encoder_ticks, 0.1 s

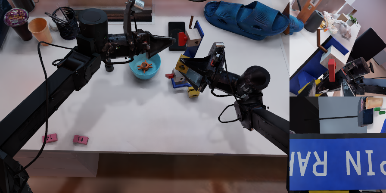R joints 9 105 57 61 -58 103, 422 -70 248, 34 93 10, -2 11 -99, 34. L joints -25 106 95 -1 48 -34, 434 -23 337, 29 -95 -13, -65 -30 70, 29. Camera 17 -3 843, 46 5 -89, 5 -100 -3
2151,3237,2697,2739,1385,3221,34,1766,3250,3130,2031,2595,1659,29

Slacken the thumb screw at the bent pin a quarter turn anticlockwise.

2151,3237,2697,2739,1386,3221,23,1752,3259,3133,2049,2576,1647,30
